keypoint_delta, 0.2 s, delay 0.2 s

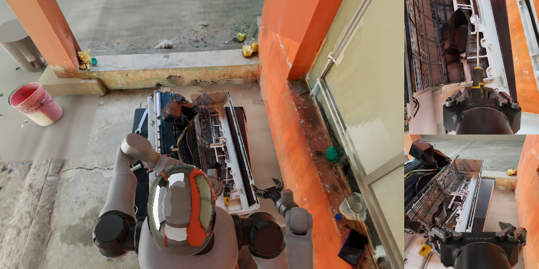R 294 1115 450, -24 58 78, 95 0 30, 102. L 134 1270 449, 36 90 24, 93 -36 -6, 31. Camera 1331, 0 84 54, 100 0 0

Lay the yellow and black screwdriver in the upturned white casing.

L501507500472511502530489499
